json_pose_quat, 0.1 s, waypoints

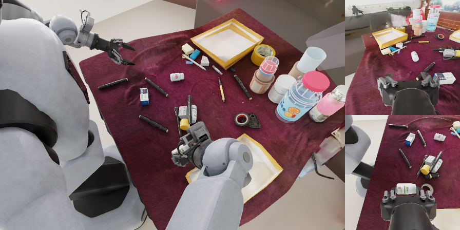R 329 -173 111, -11 49 -86, 98 22 0, 59. L 306 324 108, 79 -23 -57, -28 -96 -2, 90. Camera 204 -408 801, 19 47 -86, 93 -37 0
{"right": {"position": [0.329, -0.173, 0.111], "rotation": [0.205, -0.602, -0.754, -0.163], "gripper": 0.059}, "left": {"position": [0.306, 0.324, 0.108], "rotation": [0.060, 0.875, -0.130, 0.462], "gripper": 0.090}}

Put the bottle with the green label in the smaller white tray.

{"right": {"position": [0.387, -0.226, 0.102], "rotation": [0.202, -0.596, -0.760, -0.162], "gripper": 0.049}}
